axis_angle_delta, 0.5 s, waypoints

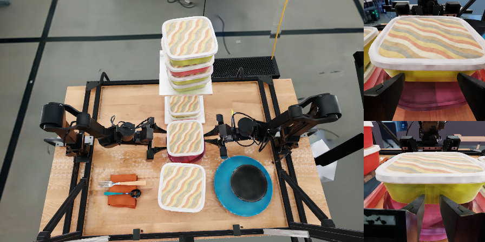R 16 -96 110, 1 96 -29, 100 -1 -1, 17. L 17 71 98, 0 -96 -29, -100 0 -1, 65. Camera -256 16 968, 38 -2 -92, -4 -100 0

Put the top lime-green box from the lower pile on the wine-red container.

right position: -0.1 0.1 -0.9; rotation: 0.72 0.55 -0.42 0.4; gripper: 1.7
left position: -0.1 -0.2 -0.8; rotation: -0.98 0.18 -0.04 0.5; gripper: 6.6
